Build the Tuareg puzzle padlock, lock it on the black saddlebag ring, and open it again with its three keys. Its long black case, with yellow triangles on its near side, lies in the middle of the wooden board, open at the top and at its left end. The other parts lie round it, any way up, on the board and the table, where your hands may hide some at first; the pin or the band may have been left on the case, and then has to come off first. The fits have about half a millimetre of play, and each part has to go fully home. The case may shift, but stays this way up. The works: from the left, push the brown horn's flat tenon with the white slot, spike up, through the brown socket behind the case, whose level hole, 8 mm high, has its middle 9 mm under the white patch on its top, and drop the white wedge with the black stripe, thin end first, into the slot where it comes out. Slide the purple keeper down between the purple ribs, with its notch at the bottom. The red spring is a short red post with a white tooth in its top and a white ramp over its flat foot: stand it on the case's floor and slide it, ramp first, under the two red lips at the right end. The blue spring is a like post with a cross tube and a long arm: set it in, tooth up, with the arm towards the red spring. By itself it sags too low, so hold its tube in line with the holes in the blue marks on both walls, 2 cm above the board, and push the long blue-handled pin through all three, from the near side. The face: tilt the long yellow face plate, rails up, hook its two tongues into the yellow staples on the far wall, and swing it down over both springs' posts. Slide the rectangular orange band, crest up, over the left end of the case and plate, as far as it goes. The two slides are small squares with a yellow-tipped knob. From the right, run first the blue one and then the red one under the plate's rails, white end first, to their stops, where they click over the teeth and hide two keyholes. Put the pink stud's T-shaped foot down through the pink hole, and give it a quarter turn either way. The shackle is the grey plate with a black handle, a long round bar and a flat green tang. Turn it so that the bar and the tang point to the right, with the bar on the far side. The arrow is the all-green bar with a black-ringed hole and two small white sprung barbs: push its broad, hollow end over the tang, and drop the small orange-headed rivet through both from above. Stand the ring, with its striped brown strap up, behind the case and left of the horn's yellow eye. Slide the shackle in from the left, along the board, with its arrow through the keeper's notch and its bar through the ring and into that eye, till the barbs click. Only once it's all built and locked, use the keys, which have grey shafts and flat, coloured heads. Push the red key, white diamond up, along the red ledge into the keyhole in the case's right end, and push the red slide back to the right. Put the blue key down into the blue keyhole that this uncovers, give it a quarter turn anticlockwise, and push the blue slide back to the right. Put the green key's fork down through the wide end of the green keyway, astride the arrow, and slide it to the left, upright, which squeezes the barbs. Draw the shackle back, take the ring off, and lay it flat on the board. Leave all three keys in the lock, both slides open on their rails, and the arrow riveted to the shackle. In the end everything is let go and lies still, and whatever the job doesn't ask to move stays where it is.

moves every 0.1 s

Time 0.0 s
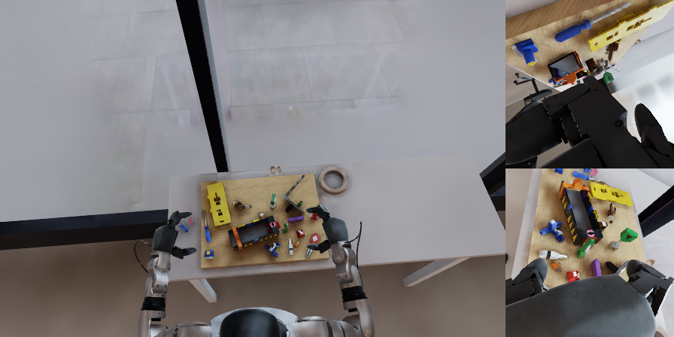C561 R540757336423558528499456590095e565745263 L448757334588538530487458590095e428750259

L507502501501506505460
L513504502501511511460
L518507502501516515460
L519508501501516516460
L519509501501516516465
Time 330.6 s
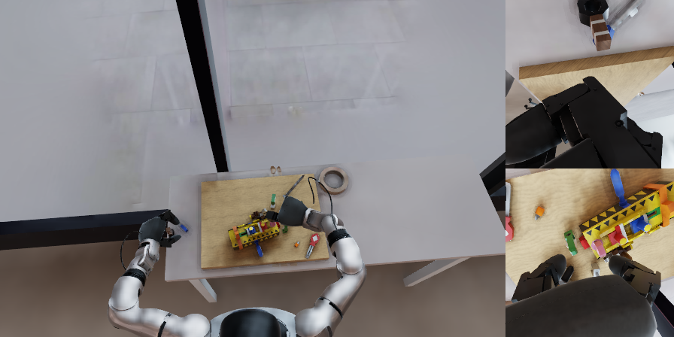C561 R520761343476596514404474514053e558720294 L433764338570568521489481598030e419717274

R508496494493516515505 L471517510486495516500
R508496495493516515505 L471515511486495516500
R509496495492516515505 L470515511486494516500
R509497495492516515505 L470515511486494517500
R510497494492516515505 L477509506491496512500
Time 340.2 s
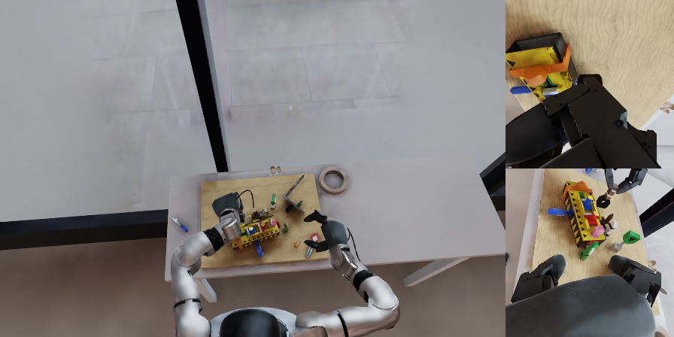C561 R539757333424559529499455589055e573718272 L486766353550586507486501599012e454722303

L506509502
L507511501
L506510501
L505509501
L506508501
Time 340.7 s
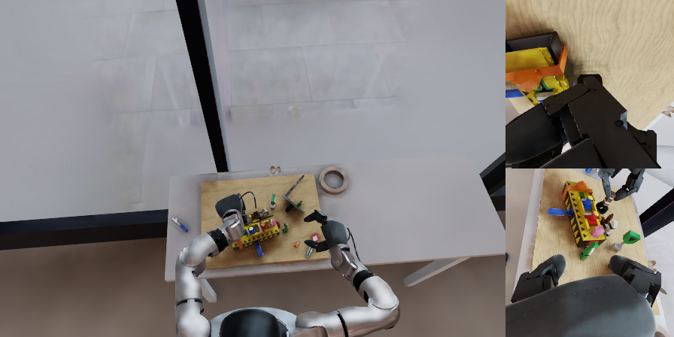C561 R539757333424559529499455589055e573718272 L488770353551586507485501599012e457724303

L504506501
L502507500
L501508499
L503507499
L503504499
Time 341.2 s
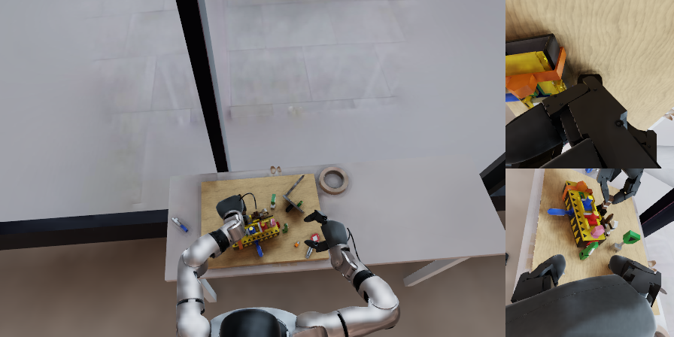C561 R539757333424559529499455589055e573718272 L489772354551586507485501599012e458726303

L502502499
L502502499
L502502499
L501502499
L501502499
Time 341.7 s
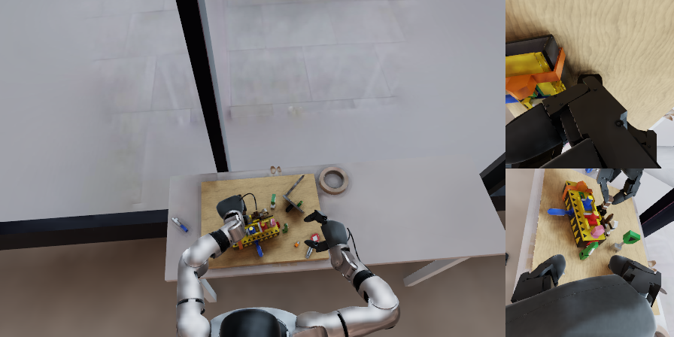C561 R539757333424559529499455589055e573718272 L489772354550586508485500599012e458726303

hold
hold
hold
L501502499
L501502499
hold
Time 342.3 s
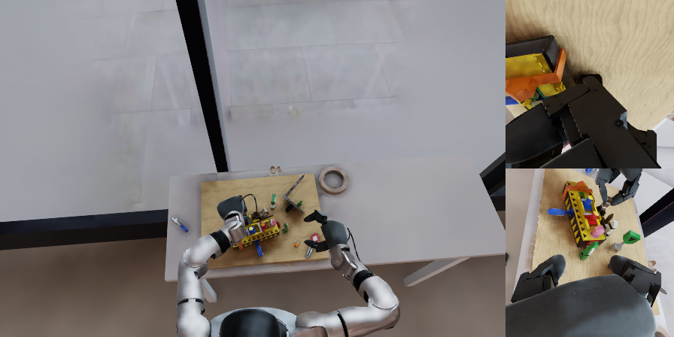C561 R539757333424559529499455589055e573718272 L489773353550586507486500599012e458726302

hold
hold
L500500500501501500518
L500500500501501500518
L500500500500501500514
L499499500500500500509
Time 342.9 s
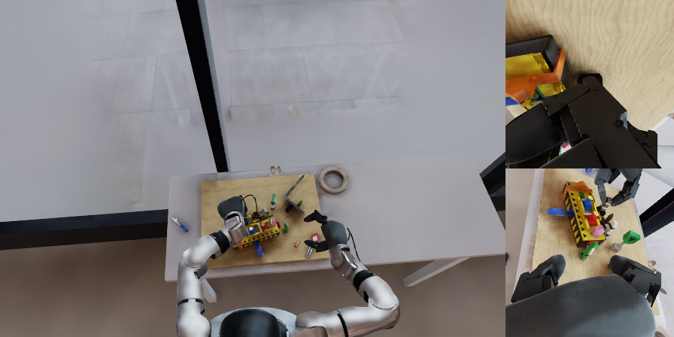C561 R539757333424559529499455589055e573718272 L489773353550586507487499599018e458726302

L499500501500500500507
L500499501500500500506
L500499501500500500505
L500499500500500500505
L501499500500500500505
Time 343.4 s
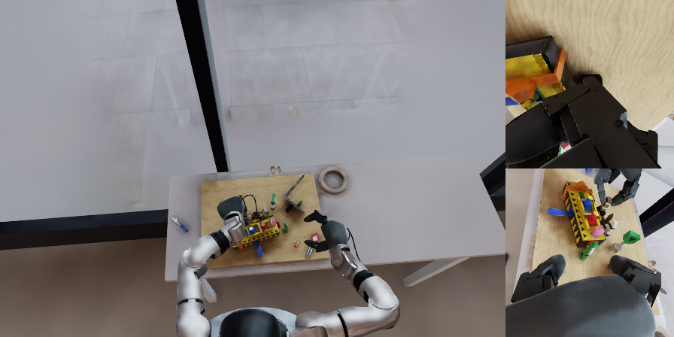C561 R539757333424559529499455589055e573718272 L489773353550586507487500599020e458726302

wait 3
L499491500
L497484499
L496479498
L497480496
L499487496
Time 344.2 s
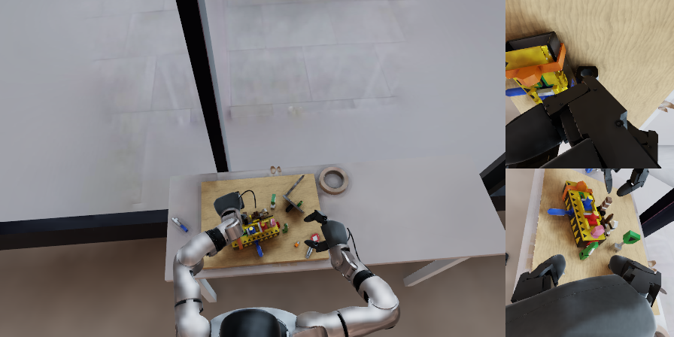C561 R539757333424559529499455589055e573718272 L487766354549587508487498599020e455722303

L501495497
L502500498
hold
hold
R501505506498507498465 L488497492504501493537
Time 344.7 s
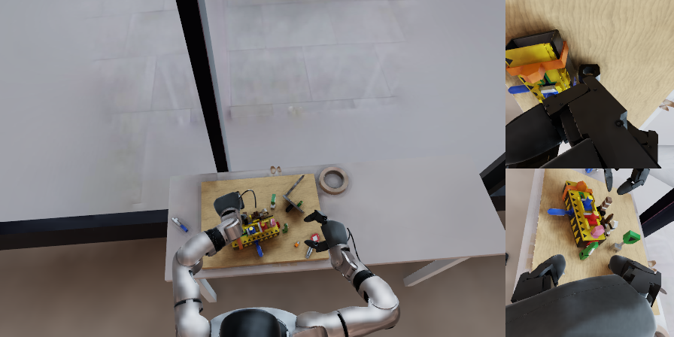C561 R539757333425559529500455590052e573718272 L486765353550586508487499599024e453722302

R501510512497514497465 L475495485508502488537
R500509511497512498475 L483495485507503489530
R500510511497513498488 L489492484508506488520
R501511514497516497500 L482491484510505487513
R499508511498513497500 L482494487508503490510
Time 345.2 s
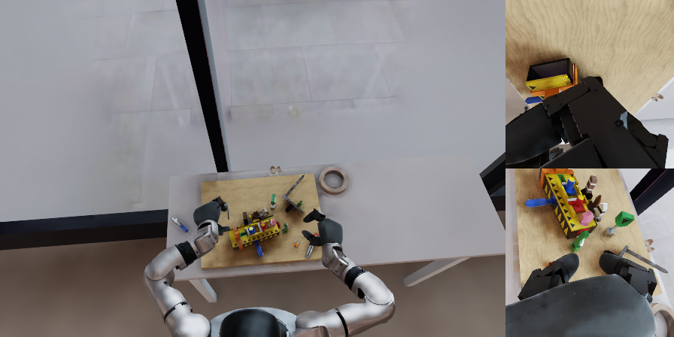C561 R539762338434563541516459590025e572722276 L473764347562577516486490599051e435724293

R501508512497514497500 L488491486510506488508
R501509514497516497500 L480490486513505487506
R500507512498513498500 L482493488510504490505
R503508512498514496500 L487489488511505489505
R503509515498517496500 L478489486512505488505
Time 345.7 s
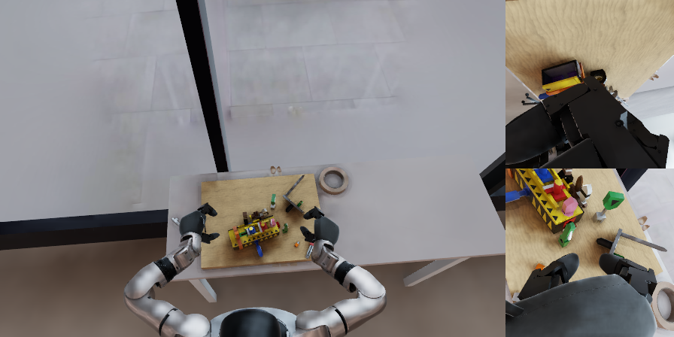C561 R539766343446567551534462586025e568726280 L463761341573564523488479597053e424724282

R501507512498513497500 L480492488510503490505
R504508512497514496500 L484489488511505489505
R503508514498515496500 L480490487512504488505
R501507512498513497500 L478493489510503491505
R504505511498512497500 L483491491510503491505
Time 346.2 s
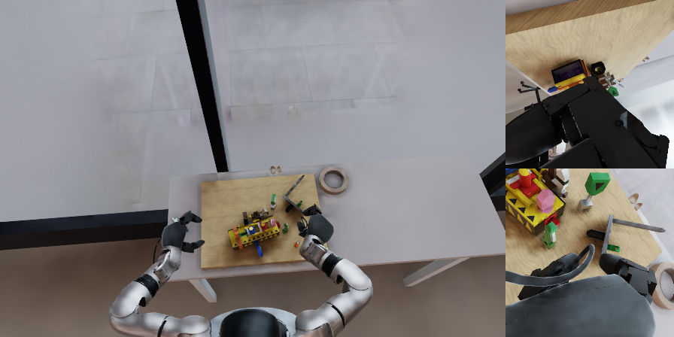C561 R539771348460572557549464579025e562731286 L454759335583549528488467594053e418723270

R502504510499511497500 L483492491508503492500
R500504510499510497500 L481494490507502493500
R502503509499508497500 L485494492506502494500
R501501508500506498500 L488496494505501495500
R500501508500507498500 L492498496503500497500
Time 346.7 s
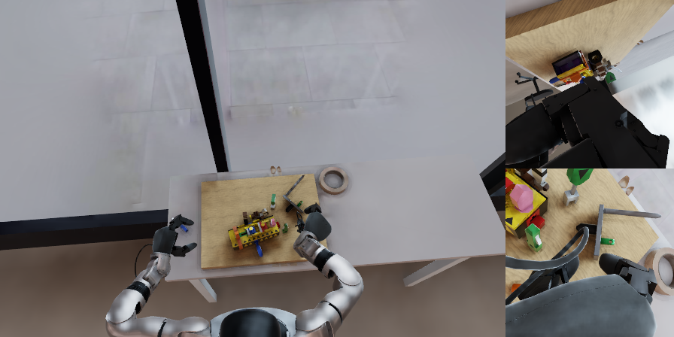C561 R539773351470574560559464573025e558734290 L448757332588538529488459590053e417722267

R499502508500507498500 L495499497
R499502508499507498500 L497501498
R500502508499507498500 L497501498
R500502509499508498500 L497502498
R500501507500506498500 L497502498
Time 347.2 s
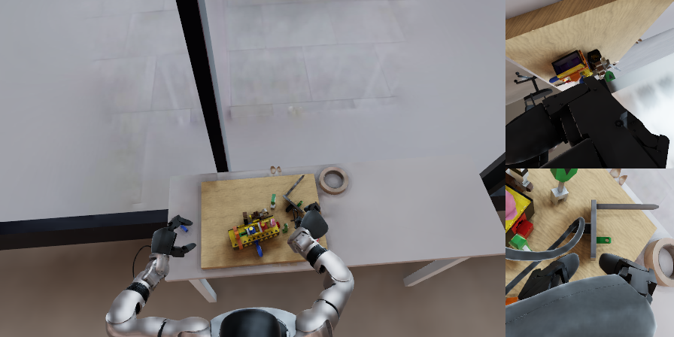C561 R539776354479576561566465566025e552736292 L447757332588537530487459590053e417722266

R500499505500503498500e493505502 L497501499
R499497503e497504500
R498497503
R498497502
R496499501
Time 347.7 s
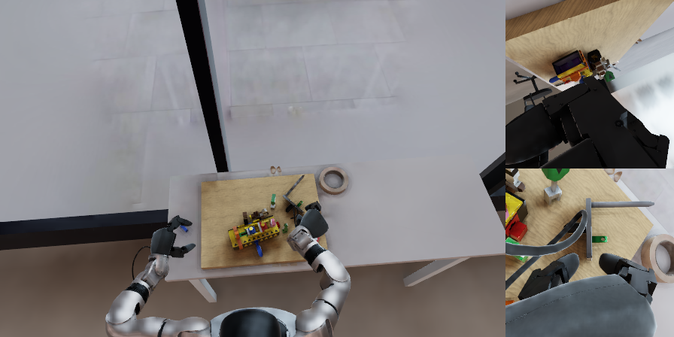C561 R540776355481576562568464565025e551738293 L447757331588537530487459590054e417722266

R496499501
R498498501
R498499501
R498499501
hold
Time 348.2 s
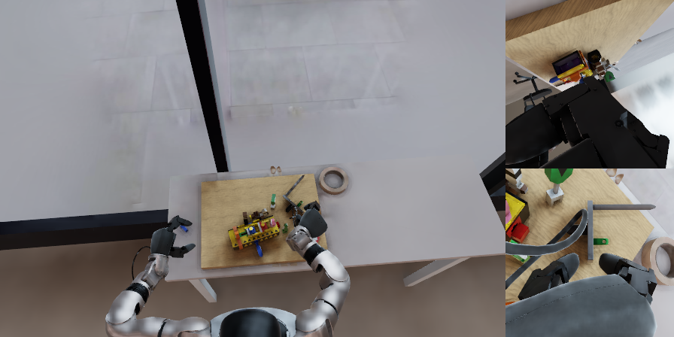C561 R539775355481576562567464565025e550738293 L447757331588537530487459590054e417722266

hold
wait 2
R500505503
R500510506501499501500
R502512507
R503510507
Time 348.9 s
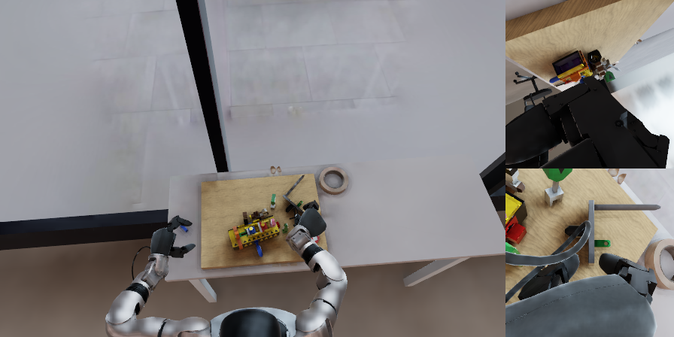C561 R539778357479576562566464566025e548739293 L447757331588537530487459590054e417722266

R502508506
R502505504
R503505503
R502506503
R501507503
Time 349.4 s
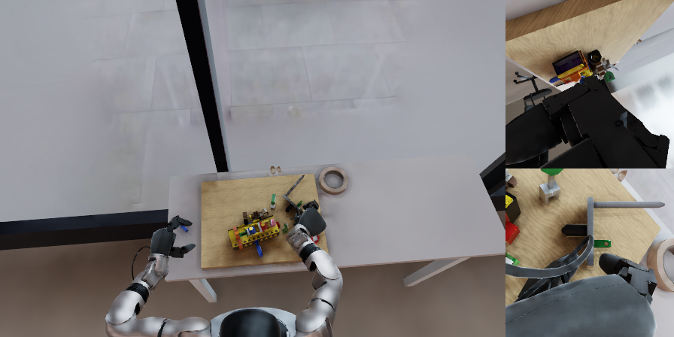C561 R539781358479576562566464566025e546740294 L447757331588537530487459590054e417722266

R501505503500500499487
R502504502500500499487
R501502501500500499481
R501501500500500500487
hold
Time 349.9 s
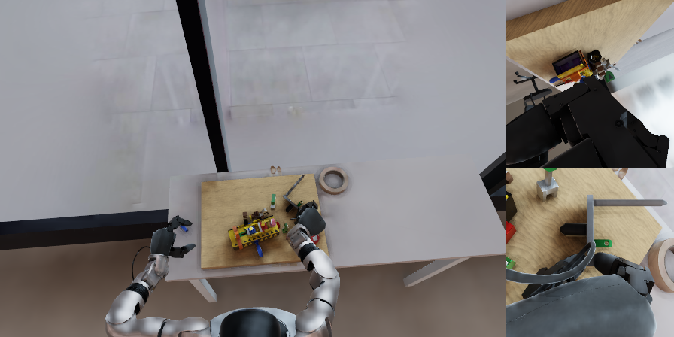C561 R539782359480576562566464566008e545740295 L447757331588537530487459590054e417722266

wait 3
R500488500
R500475500
R498478501
R496488501
R498496501
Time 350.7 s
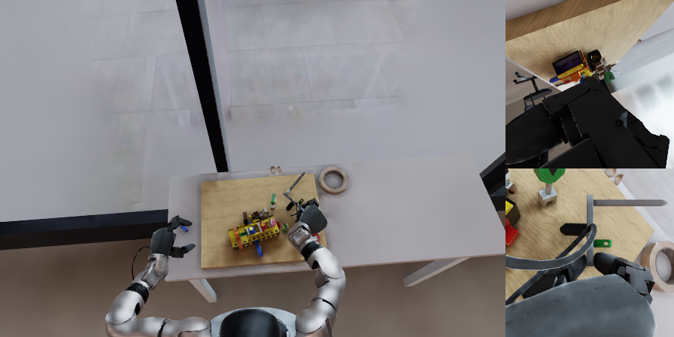C561 R539777359480577561565464567008e548737295 L447757331588537530487459590054e417722266

R499496501
R500497501
R501497502
R501498501
R501498501
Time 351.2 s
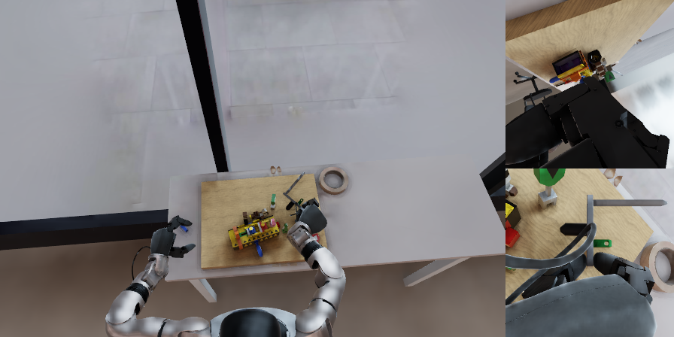C561 R539777359480576562566464566008e548737295 L447757331588537530487459590054e417722266

hold
hold
hold
hold
R495486498503499499496 L506500500499497497476
R490472496505497498496 L511499500499495493476
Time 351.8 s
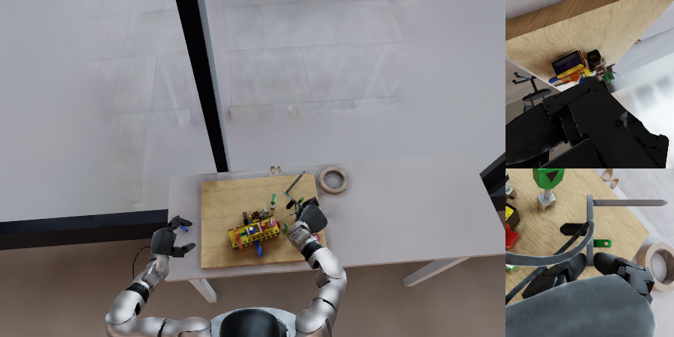C561 R539773359480575564566462565008e549737295 L448757331588536531485459590046e417722266

R485463495506496498496 L515499500498492490483
R487475496504496499496 L510500500499494492492
R483477493506495499496 L512500500498493490500
R479476491510493497496 L514501500498491488500
R477476490510492497496e502509493 L516500500498491487500
